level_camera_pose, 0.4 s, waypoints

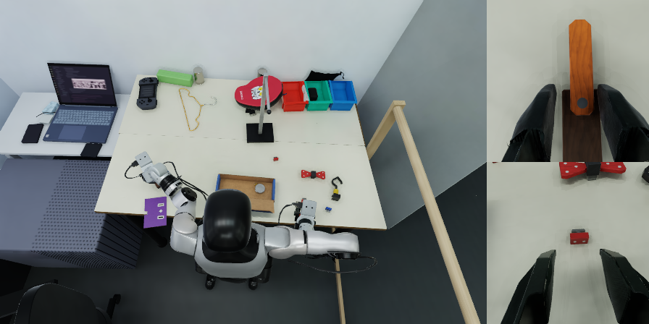R 249 1021 375, 17 54 83, 98 0 -20, 36. L -393 1036 537, -34 80 49, 83 0 56, 32. Camera 1072, 1 87 49, 100 -1 0
R562755344517554583598500480036 L402759384466580549583500556032

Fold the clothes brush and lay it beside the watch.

L402759385467580551583499556032
